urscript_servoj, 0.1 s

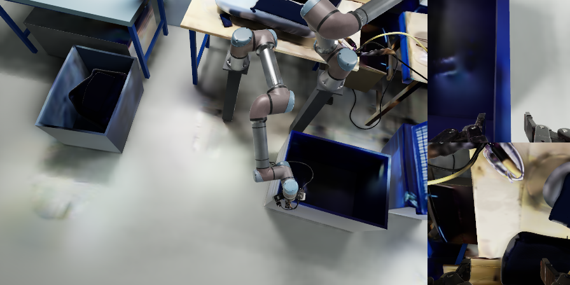R joints 44 -127 111 -94 -70 -41, 373 -369 1140, 47 0 -88, 2 100 1, 87. L joints 293 4 28 -129 -77 116, -736 -222 410, -1 -24 -97, -100 2 0, 52. Camera -1162 218 2044, 39 7 -92, 24 -97 3
servoj([0.7725, -2.2087, 1.9410, -1.6492, -1.2300, -0.7129]) # right
rq_move(2) # right
servoj([5.1195, 0.0775, 0.4839, -2.2452, -1.3398, 2.0250]) # left
rq_move(105) # left

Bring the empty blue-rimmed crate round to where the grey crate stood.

rq_move(0) # right
servoj([5.1226, 0.1217, 0.4373, -2.2387, -1.3476, 2.0274]) # left
rq_move(140) # left
